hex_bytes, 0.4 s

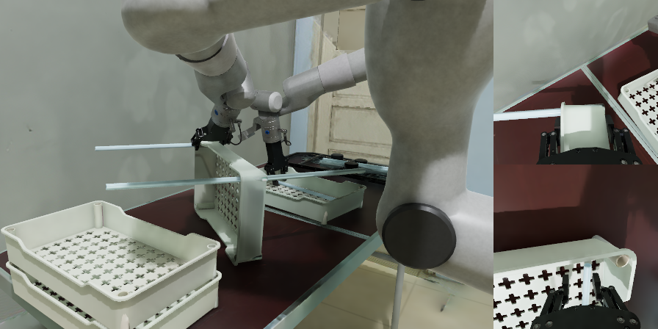R 102 376 1204, 18 97 18, 68 -25 68, 31. L -95 220 1000, -31 63 71, 93 4 37, 57. Camera 411, 0 26 96, 100 0 0

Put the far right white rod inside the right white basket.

8008008008008008008B07C29027BA7187EC8CDC4A
